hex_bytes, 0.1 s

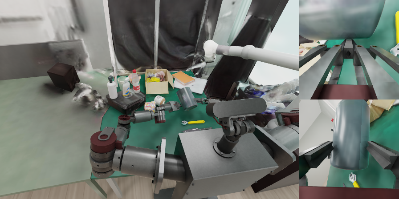R 369 856 887, -93 14 34, 32 79 53, 82. L 254 900 863, 57 56 60, 34 51 -79, 0. Camera 1004, -1 69 72, 100 1 0

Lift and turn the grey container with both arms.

7E27E97E98387E77550FA80E7FB7EF80680687CFFF
